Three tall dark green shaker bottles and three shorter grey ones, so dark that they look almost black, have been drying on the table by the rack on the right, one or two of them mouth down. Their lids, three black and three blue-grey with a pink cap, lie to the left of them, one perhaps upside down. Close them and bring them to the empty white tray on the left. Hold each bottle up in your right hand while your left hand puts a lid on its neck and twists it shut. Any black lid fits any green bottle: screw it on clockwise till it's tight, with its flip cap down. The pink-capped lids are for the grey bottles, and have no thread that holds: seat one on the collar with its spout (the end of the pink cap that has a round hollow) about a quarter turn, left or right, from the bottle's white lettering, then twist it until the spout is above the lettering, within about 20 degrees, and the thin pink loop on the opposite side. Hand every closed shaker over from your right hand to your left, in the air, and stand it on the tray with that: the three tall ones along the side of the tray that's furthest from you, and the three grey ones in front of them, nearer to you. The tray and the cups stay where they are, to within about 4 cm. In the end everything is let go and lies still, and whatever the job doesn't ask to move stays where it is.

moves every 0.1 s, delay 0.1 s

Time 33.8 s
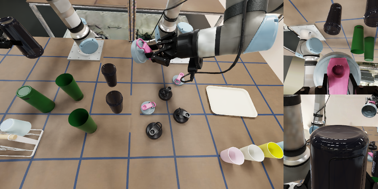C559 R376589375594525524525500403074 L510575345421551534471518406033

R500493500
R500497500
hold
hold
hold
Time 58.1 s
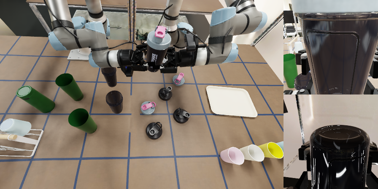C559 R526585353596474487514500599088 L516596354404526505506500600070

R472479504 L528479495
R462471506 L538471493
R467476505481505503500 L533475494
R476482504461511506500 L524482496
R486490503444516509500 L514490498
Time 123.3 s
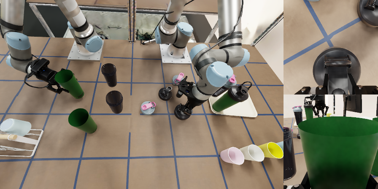C559 R417641345593525473472500404078 L570647319500600500544500590031

R558451505500489500490 L462418516500488500490
R547463504500491501490 L470438512500491500490
R551463504500490501490 L470438513500491500490
R554462505500490501490 L469437513500491500490
R561458505500489500490 L465431514501490500490
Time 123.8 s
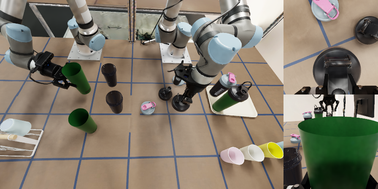C559 R432628346595526482481501402078 L560626323500600500534500594031

R566454506499488500490 L462425515501489500490
R570452506499487500490 L461421516500488500490
R571451507499487500490 L460420517500487500490
R555462505499490500490 L469438513500490500490
R555462505500490500490 L469438513500490500490
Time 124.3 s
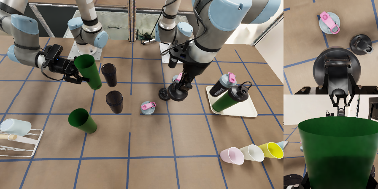C559 R451615348596526494494500400078 L549604327500600500522500597031

R556462505500490500490 L468437514500490500490
R562458506500489500490 L465431515500490500490
R567454506500488500490 L463425516500489500490
R570452507499487500490 L461422517500488500490
R572451507499487500490 L460420517500488500490
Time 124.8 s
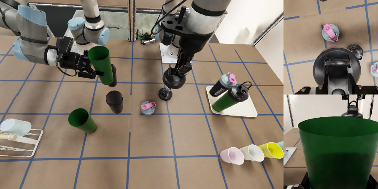C559 R469603350597526505505501400078 L539583331500600500512500599031

R572451507499487500490 L460421517501488500490
R573451507500487500490 L459421517501488500490
R555463505500490500490 L469440513501491500490
R538474503500493500490 L478460509501493500490
R522485502500496500490 L488478505500496500490
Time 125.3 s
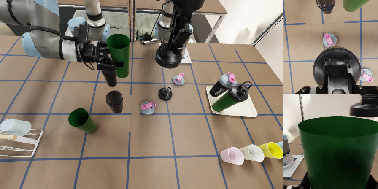C559 R489590352595526517518500402078 L528560335500600500499500600031

R511492501 L493490502
R505495500 L496496501
R502497499 L498499500
R501498499
hold
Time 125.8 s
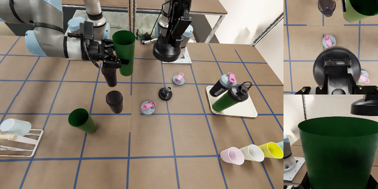C559 R493587353595526520520500402078 L526556336500600500497500600031

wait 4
L484495508
L448483527501501500490
L414471549
L407467556
L426474547
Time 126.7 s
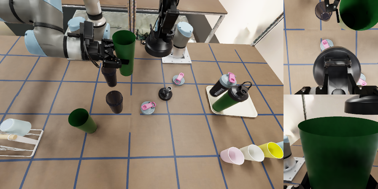C559 R494587352595526520520500402078 L516553341500600500497500600031

L451482533
L473490519
L487495510
L493497505
L497498503
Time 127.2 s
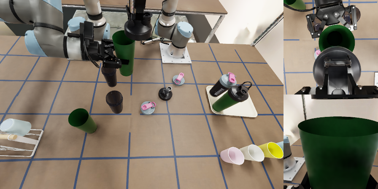C559 R493587352595526520520500402078 L501548351500600501498499600031

L498499501
hold
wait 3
L489506499
L467517498
L455522498
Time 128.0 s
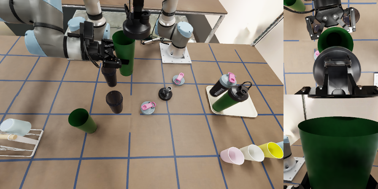C559 R493587352595526520520500402078 L499548351500600501497499600031

L460520499
L471514500
L483508500
L491504500
L496501500
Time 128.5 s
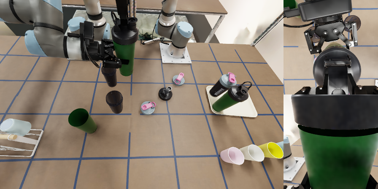C559 R493587352595526520520500402078 L489553351500600501497499600031

hold
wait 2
L501500500
L501502500
L501503500
L501504500
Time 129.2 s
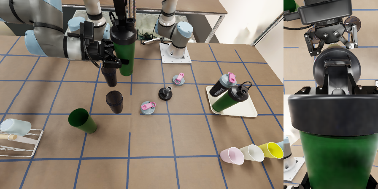C559 R493587352595526520520500402078 L488553351500600501497499600031

L501504500
L500500500
L500500500
hold
hold
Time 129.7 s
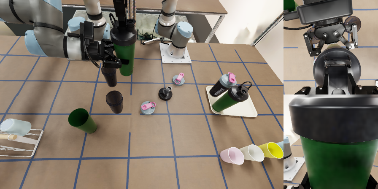C559 R493587352595526520520500402078 L488554351500600501498499600031

L501499501
L501500501
L501501501
L501502501
L501502501500510500490
L501503501500520500490
L501503501500529500490
L501503501500536500490
L501503501500539500490
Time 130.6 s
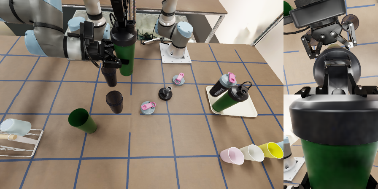C559 R493587352595526520520500402078 L488555351500600501511499599031

L501503501500540500490
L501503501500541500490
L501503500500541500490
L501503500500541500490
L501503500500542500490
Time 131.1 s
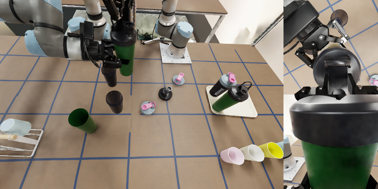C559 R493587352595526520521500402078 L488555351500600500550500586031

L501503500500542500490
L501503500501542500490
L501504500501541500490
L501504500501541499490
L500504500501541499490
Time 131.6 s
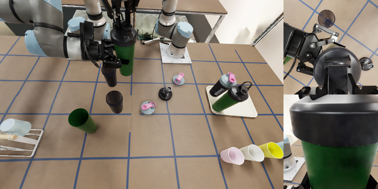C559 R494587352595526520520500402078 L488555351499600500582500557031

L500503500500541500490
L500504500500541500490
L500504500500542500490
L500503501500542500490
L500503501500542500490
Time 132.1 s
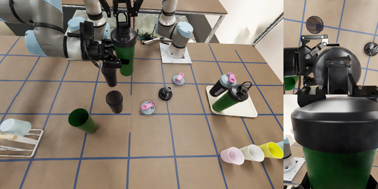C559 R494587352595526520520500402078 L488556351500600500599500517031

L500503501500541500490
L500503501500541500490
L500503501501541500490
L500503501501541500490
L501503501501542500490
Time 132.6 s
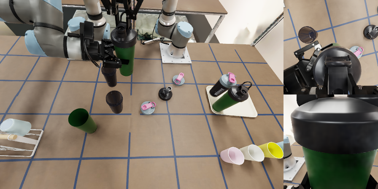C559 R493587352595526520521500402078 L488556351500600500596500474031

L501504501501542500490
L501504501501542500490
L501504501500541500490
L501504501500541500490
L501504501501541500490
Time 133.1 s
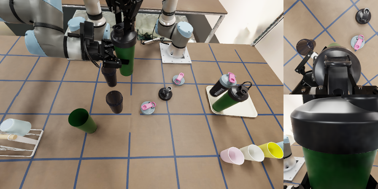C559 R493587353595526520521500402078 L487556351499600500576500435031

L500504501501541500490
L500504501501541499490
L500504501501542499490
L500504501501542499490
L500504500501542500490
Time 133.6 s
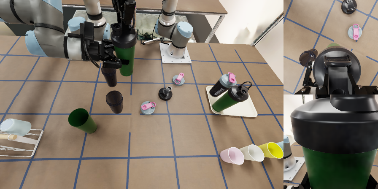C559 R494587353595526520521500402078 L488557351499600500542500409031

R500498500 L500504501501542500490
R500498500 L500504501501542500490
R500498500 L500504501501541500490
R500498500 L500504501501541500490
R500498500 L500500500500500500468
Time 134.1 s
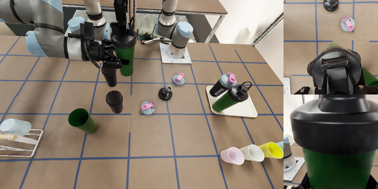C559 R494587353595526520520501402078 L488557351500600500499500400034

L500500500500500500467
L500499499500493500466
L501498499500495500467
L501497499
L501498499
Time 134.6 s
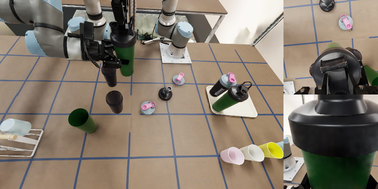C559 R494587352595526520520500402078 L488557351499600500494500400033

hold
hold
hold
L501500499500499500540
L501500499500499500540
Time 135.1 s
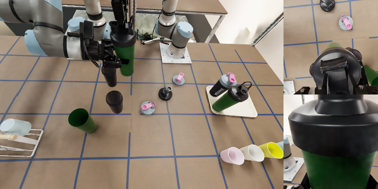C559 R494586352595526520520500402078 L488556352499600500495500400033

L501500499500500500540
L500500499500500500540
L505487496500500500540
L509475494501500501538
L516468490505500507522
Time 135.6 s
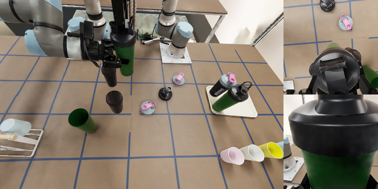C559 R493586352595526520520500402078 L488555351499600500495500400070

L521464487509500514516
L525464484513500520515
L528465482515500523507
L530466480517500525500
L531468479517500526500
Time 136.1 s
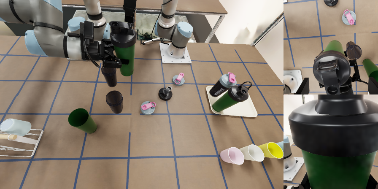C559 R493587353595526520520500402078 L495545347485598510495509401088

L524476484518481517500
L517484489520462507500
L509491493523445496500
L504495497526434489500
L502498498528428485500
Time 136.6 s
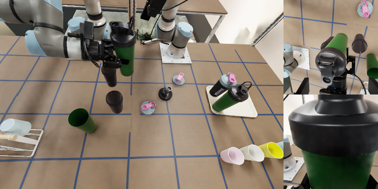C559 R494587353595526520520500402078 L501538342467592521518528406088

L500499499529426483500
L500500500522443487500
L500500500515461491500
L500501500508478495500
L500501501504489497500
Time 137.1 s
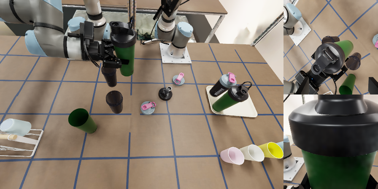C559 R494587353595526520520500402078 L502538342465591522573541445088

L500500501502495499500
L499505501504496499500
L498520499512491501500
L497543497524482502500
L496569495538471503500
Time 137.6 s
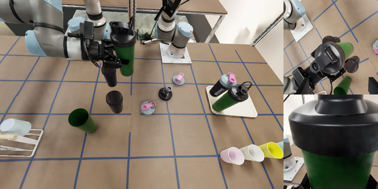C559 R494587353595526520520500402078 L501539342465590524579543456088

L496591494552461502500
L496605496564452501500
L497612499573447499500
L499612502578445497500
L500606505579447495500
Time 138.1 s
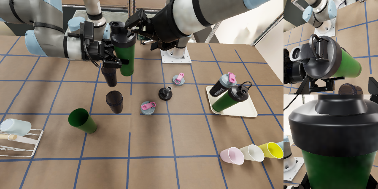C559 R494587353595526520520500402078 L500566340447568550584552518088

L502595506574452494500
L502579506565460494500
L502559505550470496500
L502538504533481497500
L501522502519489499500
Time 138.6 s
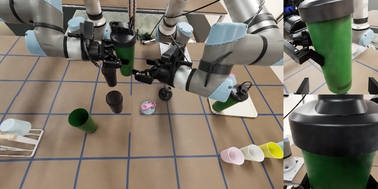C559 R494587353595526520520500402078 L501592342423532555561510579088

L500512501509495500500
L500506500504498500500
L500504500
L500502500
hold
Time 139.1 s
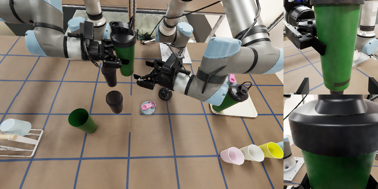C559 R494587353595526520520500402078 L501596343419526553555499584088

hold
hold
L490504506
L467513520499500499500
L446520536499500498500
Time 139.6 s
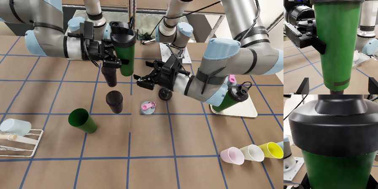C559 R494587353595526520520500402078 L500597343419526553555499584088

L441520542
L453515535
L469509525
L483504514
L491501508
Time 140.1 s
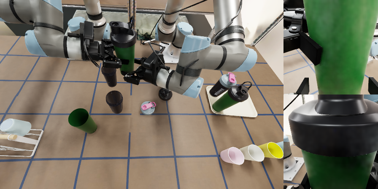C559 R494587353595526520520500402078 L487603352420527553555499584088

L496499504
L498498502
L499498501
hold
hold
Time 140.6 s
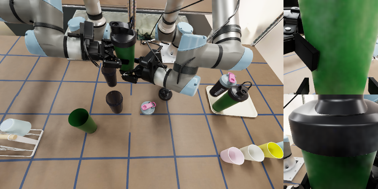C559 R494587353595526520520500402078 L485603353420527553555499584088

hold
L500500500500500499460
L500500500500500499460
L500500500500500499460
hold
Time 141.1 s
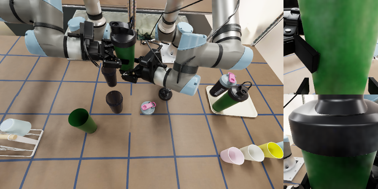C559 R494587353595526520520500402078 L485603353420528553555499584084

L501500500500500500460
L501500500500500500460
L500500500500500500460
R500500500500500500514 L500500500500500500460
R500500500500500500510
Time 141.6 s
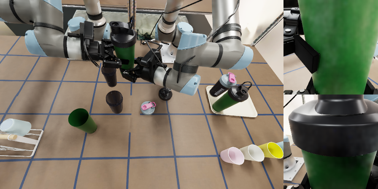C559 R494587353595526520520500402078 L485603353420528553555498584070

R500500500500500500510
R500500500500500500510
R492494498500500500510 L508494501
R485488497 L515488503
R472479494 L528478505
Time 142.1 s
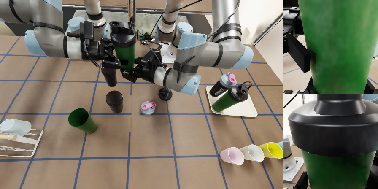C559 R493586352595526520520501402088 L486602354420528553555498583070

R462471492 L538470507
R467475493 L533474506
R476481495 L524481504
R486489497 L514489502
R493495498 L507494501
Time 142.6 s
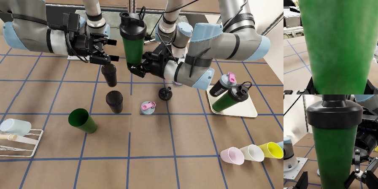C559 R485580351595526520520500402088 L494596356420528553555498584070

R496498499 L503497500
R498499499 L502498500
L501499499
hold
hold
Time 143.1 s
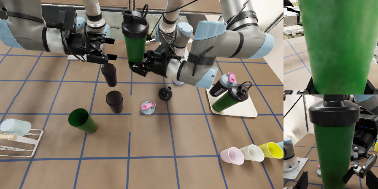C559 R483578350595526520520500402088 L496595356420528553555498584070

hold
L504501496500499500490
L516501484500495500490
L536500466500490501490
L563499446500484501490
L592499428500478501490
L623499416500472501490
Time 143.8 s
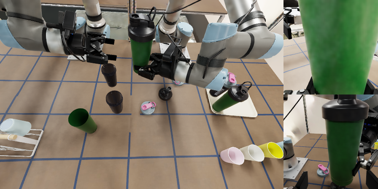C559 R483579350595526520520500402088 L503594349416528547549499587070

L603499432500477501490
L625499432501473501490
L594500453501480500490
L623500450501475500490
L595500464500481500490
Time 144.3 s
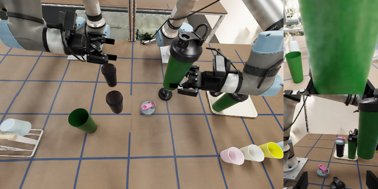C559 R483579350595526520520500402088 L537593328407527524525499597070

L629500462500475501490
L601500473500481501490
L635500475500475501490
L605500484500481501490
L636500489500475500490
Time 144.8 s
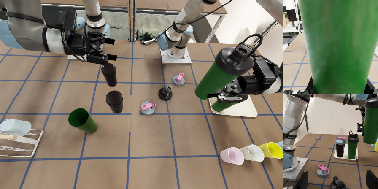C559 R483579350595526520520500402088 L571593317404527502502499600070

L605500495500481500490
L633500503500476500490
L602501505500482501490
L625501515500477501490
L639501526500475501490
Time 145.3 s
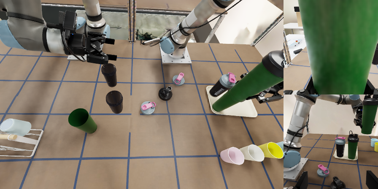C559 R483579350595526520520500402088 L607592316406527480479500598070

L613501523500479501490
L618500532500478500490
L610500536500479500490
L601501537500481500490
L581501532500485500490
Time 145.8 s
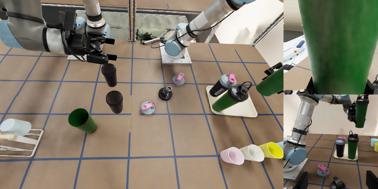C559 R483579350595526520520500402088 L643592324413527458457500590070

L554501523500490501490
L532501515500494501490
L516502508500497501490
L508502504
L503502502
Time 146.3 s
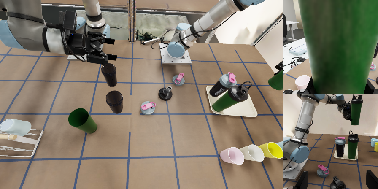C559 R483579350595526520520500402088 L659592331418526449448500585070

L502502501
hold
hold
hold
hold
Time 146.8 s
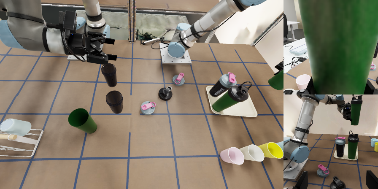C559 R483579350595526520520500402088 L660592331418526449447500585070

hold
L501509498
L506536496
L512574494
L514615493
L511601494
L506623496
L498636500
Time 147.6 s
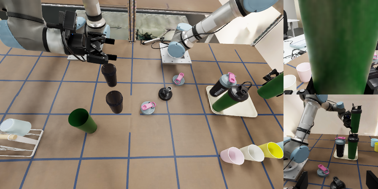C559 R483579350595526520520500402088 L664614330418526449447500585070

L496610501
L489616504
L485607505
L484590506
L487564504
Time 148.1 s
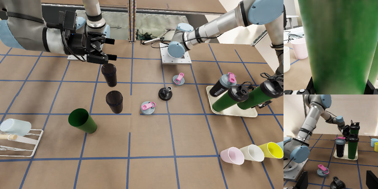C559 R483579350595526520520500402088 L663649330418526449447500585070

L490539503
L494521501
L496510500
L497505500
L498502500
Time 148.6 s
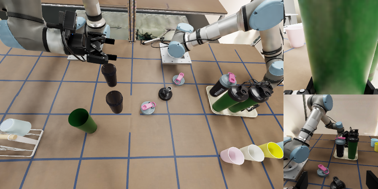C559 R483579350595526520520500402088 L660662331418526449447500585070

hold
hold
hold
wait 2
L500499500500500500519
L500499500500500500519
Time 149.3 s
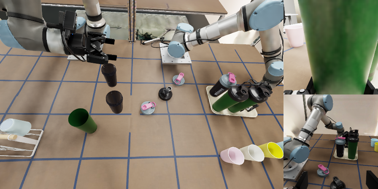C559 R483579350595526520520500402088 L660662331418526449447500585070

L500499500500500500519
L500499500500500500519
L510489506500500499519
L520479511
L530460517501500497500
